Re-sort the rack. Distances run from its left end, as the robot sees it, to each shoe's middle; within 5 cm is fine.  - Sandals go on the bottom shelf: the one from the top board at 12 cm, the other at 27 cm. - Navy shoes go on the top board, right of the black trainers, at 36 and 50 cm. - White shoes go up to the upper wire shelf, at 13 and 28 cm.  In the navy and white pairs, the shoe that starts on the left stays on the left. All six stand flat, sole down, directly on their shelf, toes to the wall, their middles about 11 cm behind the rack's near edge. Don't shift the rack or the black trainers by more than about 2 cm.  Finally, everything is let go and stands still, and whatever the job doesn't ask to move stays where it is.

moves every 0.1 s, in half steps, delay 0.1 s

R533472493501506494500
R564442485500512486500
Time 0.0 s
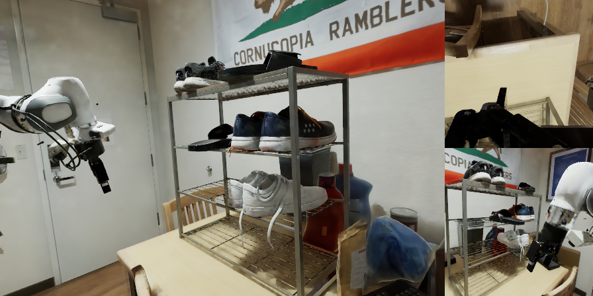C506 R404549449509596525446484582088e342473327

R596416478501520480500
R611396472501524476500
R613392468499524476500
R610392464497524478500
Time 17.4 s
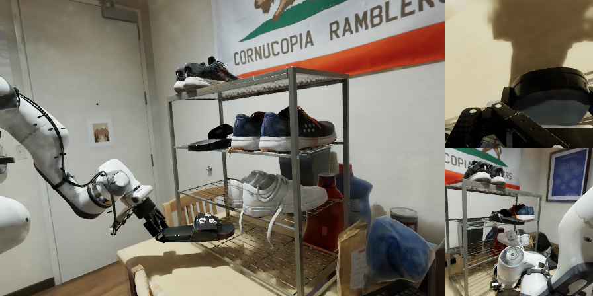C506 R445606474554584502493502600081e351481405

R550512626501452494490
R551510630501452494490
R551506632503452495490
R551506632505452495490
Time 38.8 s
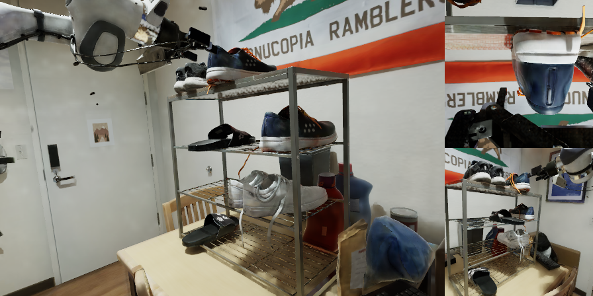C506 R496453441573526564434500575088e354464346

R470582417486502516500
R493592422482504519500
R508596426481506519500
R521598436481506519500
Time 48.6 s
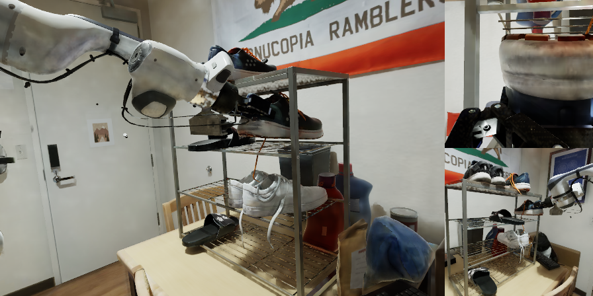C506 R528500420577538551445499583082e380463346

R395484442503496490490
R397484442503496490490
R399484442501496490490
R401484442500496488490
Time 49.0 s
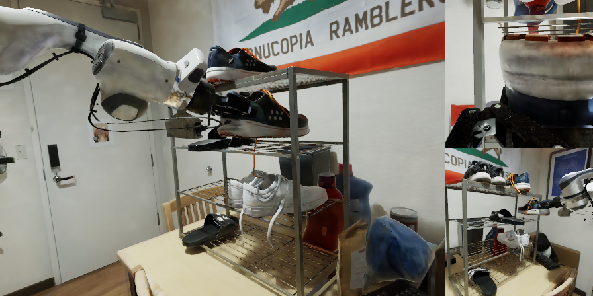C506 R515498413577534553444498583082e369465333

R401484442500496488490
R401484442503498490490
R401484442503498490490
R401486444503498490490
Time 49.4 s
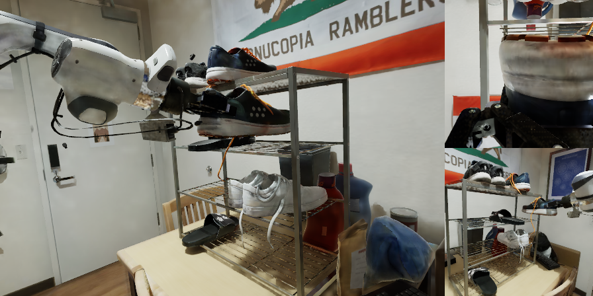C506 R504496406578531554443499582082e358469325

R401486446503496492490
R402488447503496492490
R402482449505496493490
R402476449505496493490
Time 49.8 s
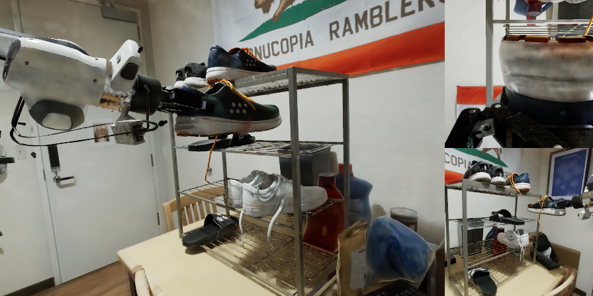C506 R491494397580526554443501582082e340478320

R406464453505496493490
R413454454505496493490
R423440459505498495490
R434430463506498497490e407564554
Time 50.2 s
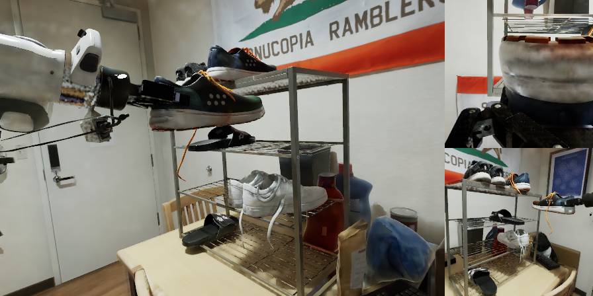C506 R479488390580522556442502582082e323489321

R452420473
R467412479504500499490
R486400488
R501396496
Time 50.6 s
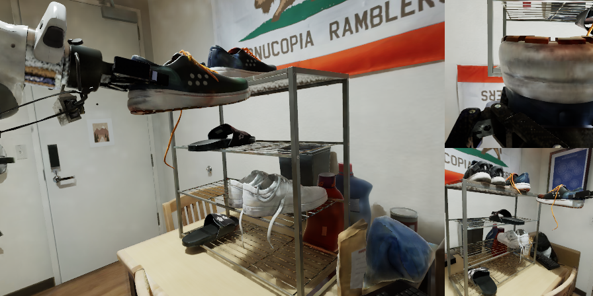C506 R471477386580518557442502581082e312497327

R514394502
R527396506
R542400514499502506490
R553404521499502506490
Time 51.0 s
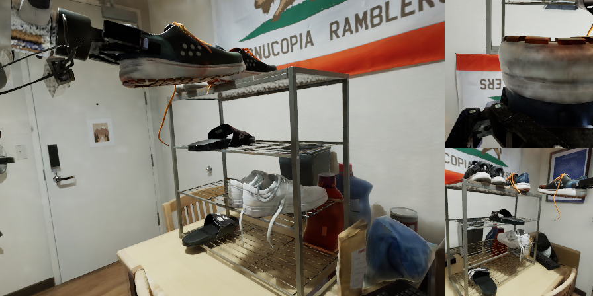C506 R469463385580516558441503581082e312495331

R567412529499502508490
R578418535499502508490
R589430544497500508490
R597442553497500508490
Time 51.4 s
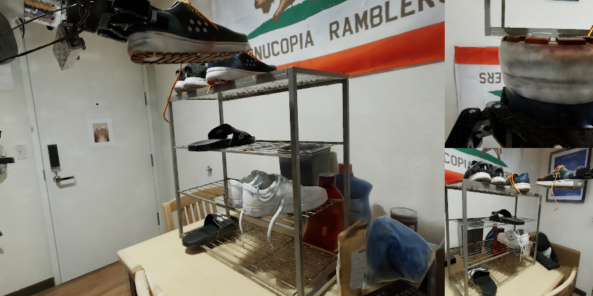C506 R473452388580516558441503581082e317488334

R600456560499500508490
R602466566499500508490
R603474570501500508490
R605478570e610434521
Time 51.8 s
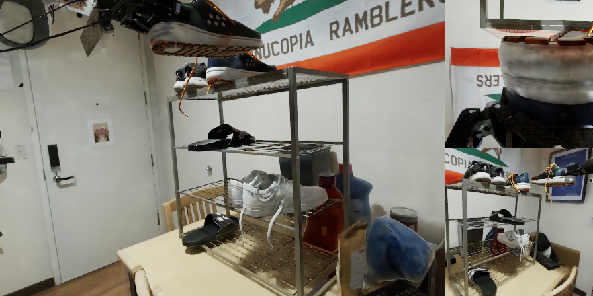C506 R485447397579520558440503580082e328477338

R607482569e612440520
R607486569502500502490
R607488567
R606488564
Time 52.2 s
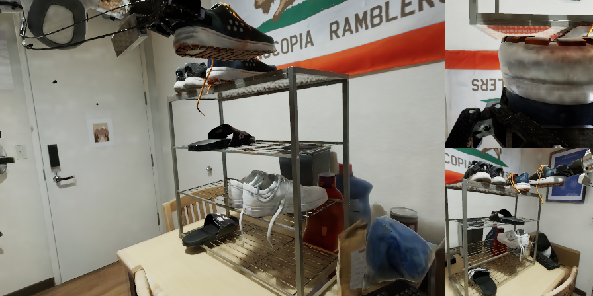C506 R494446406578521558440503580082e339471340

R608488561502502502490
R608488563
R608488563502500502490
R608488565
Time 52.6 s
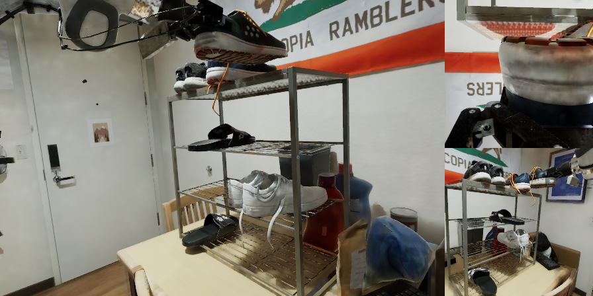C506 R507447416577523559439503579082e352465345

R610488565
R611490567504502501490
R608498565
R602504560504502501490
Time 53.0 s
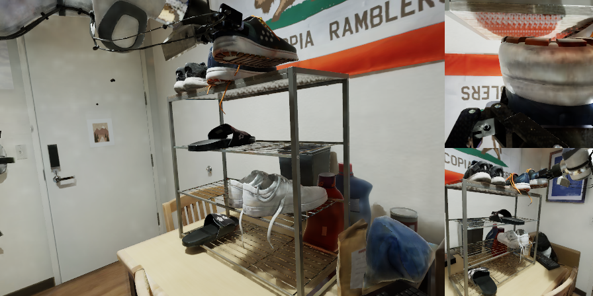C506 R518448425577525559438503578082e364462351

R583504547
R565514531
R547518519506502501490
R536522511
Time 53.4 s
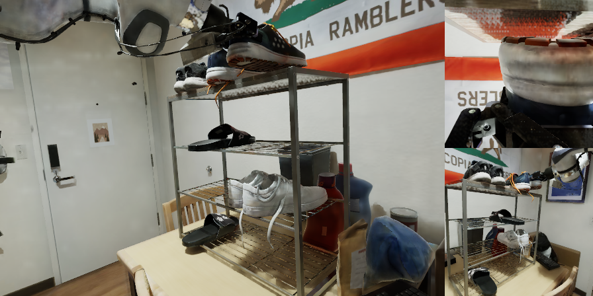C506 R526451431576526559438503578082e373462356

R529514504
R524514501
R520516499
R518520499
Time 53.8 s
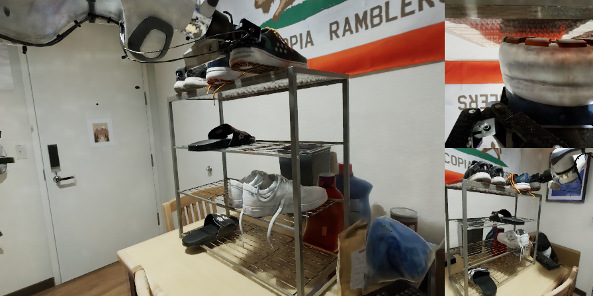C506 R528453432576526560438501578082e375462356

R518526497
R516530498
R516530496
R516524496
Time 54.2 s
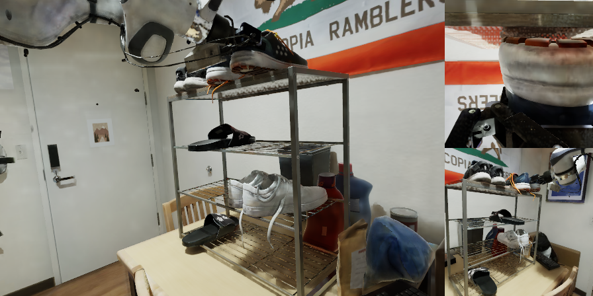C506 R528455432576525560438501578082e375462356

R514518496
R514514496
R514514496
R514514496
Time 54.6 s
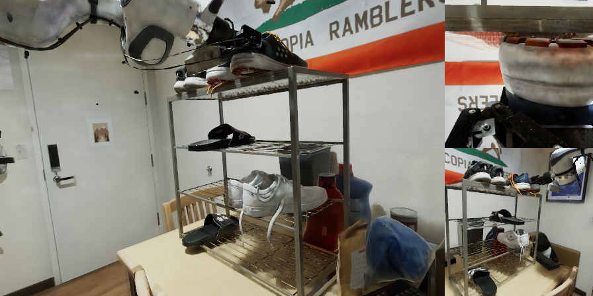C506 R528456432576525560438501578082e375462356

R514514496
R514514496
R514514498
R512512498
R510512499
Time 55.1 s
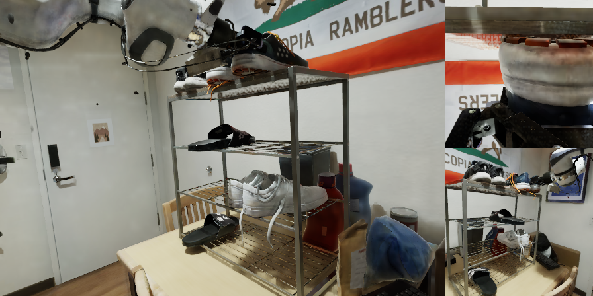C506 R528456432576524560438501579082e375462356

R510510499
R508510499
R508510499
R508510499500502500514
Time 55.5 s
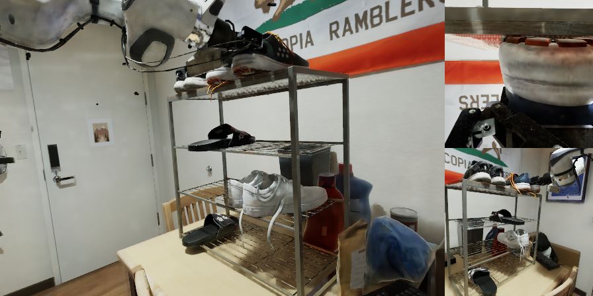C506 R529457432577524560438501579082e375462356

R506508497500502500506
R503508495498502502506
R501508496
R479510481
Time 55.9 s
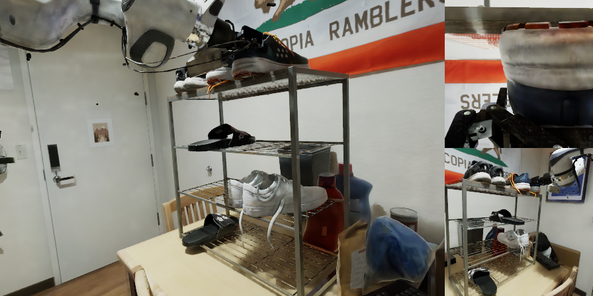C506 R529456432577523559439501579088e375462356

R459510466
R436512449
R418514437
R408518434
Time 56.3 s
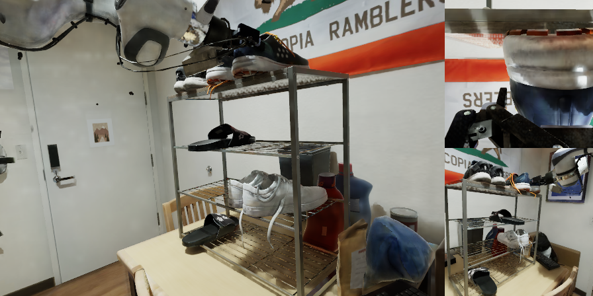C506 R527456429578523559439501579088e373462355

R402524435495496505500
R396536448491496507500
R393546459490494512500
R392562479486492518500
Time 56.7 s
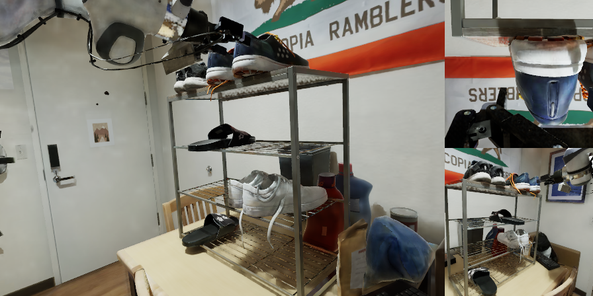C506 R516455420578521558440501580088e362463347

R393572497483492523500
R401580514480492527500
R408586523478494529500
R417590530478496531500
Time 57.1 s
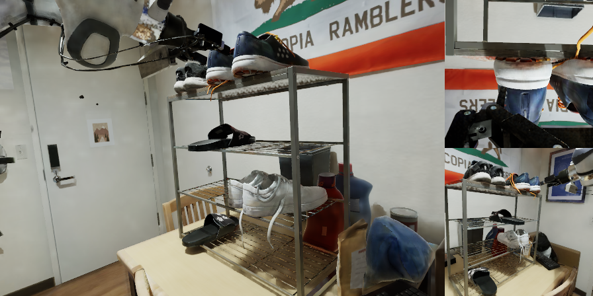C506 R503460418574529560437502577088e349466344

R424592531478498531500
R430594532478498531500
R434594534476498532500
R438594535476498530500
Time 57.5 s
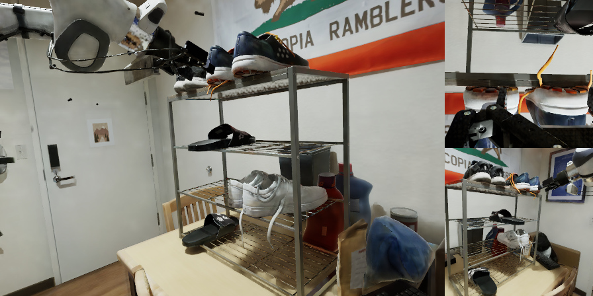C506 R491471425567544560433501574088e342468347

R445592536476500530500
R449592538478500527500
R455592539478502527500
R459592540475502526500
